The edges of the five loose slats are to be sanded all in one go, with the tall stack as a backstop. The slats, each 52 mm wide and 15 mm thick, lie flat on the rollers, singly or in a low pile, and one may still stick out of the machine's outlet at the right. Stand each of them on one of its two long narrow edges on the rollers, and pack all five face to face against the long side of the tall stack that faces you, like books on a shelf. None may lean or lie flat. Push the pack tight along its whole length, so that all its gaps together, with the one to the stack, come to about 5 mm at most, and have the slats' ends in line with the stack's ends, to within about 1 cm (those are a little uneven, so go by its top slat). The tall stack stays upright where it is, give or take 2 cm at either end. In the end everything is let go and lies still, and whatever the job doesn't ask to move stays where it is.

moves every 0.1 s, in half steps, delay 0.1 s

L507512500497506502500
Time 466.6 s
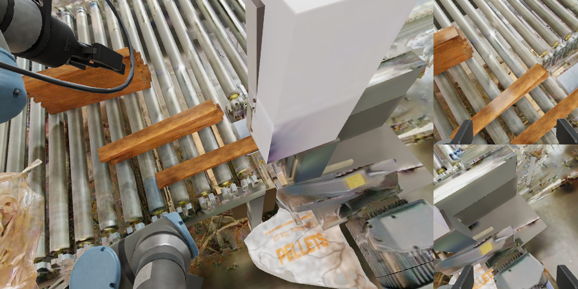C560 R605590300511589545596502474087 L433587350512588547596501473088

L528542495487524509500
L556582486476552519500
L581618473466576528500
L592636458461592532500
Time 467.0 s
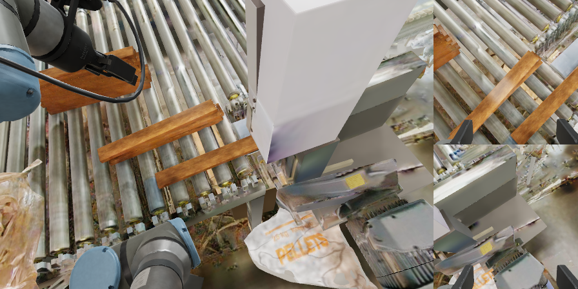C560 R605590300511589545596502474087 L439596348514592536589504455088

L594638447459596536500
L586624441462594533500
L569600445472578529500
L543564460481552518500
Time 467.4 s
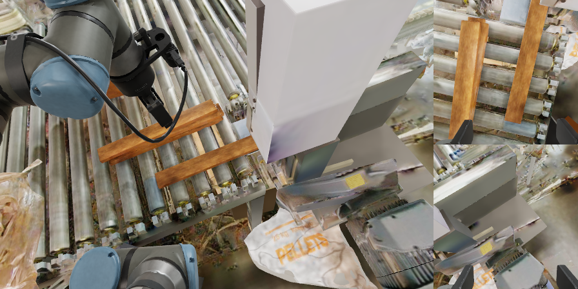C560 R605590300511589545596502474087 L455619339505600507549503413088

L518530480491524508500
L505508497497508502500
hold
hold
